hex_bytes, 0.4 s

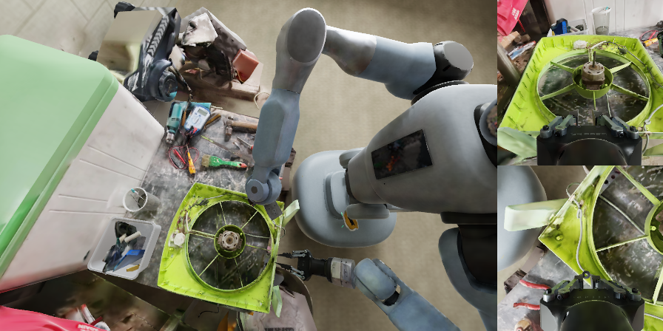R 38 829 90, -1 100 0, -87 0 -49, 13. L 103 774 -129, -80 60 6, 21 18 96, 24. Camera 928, 0 96 27, 100 0 0

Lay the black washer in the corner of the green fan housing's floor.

B5A7309D68038025ECFFF800800800800800800C4E
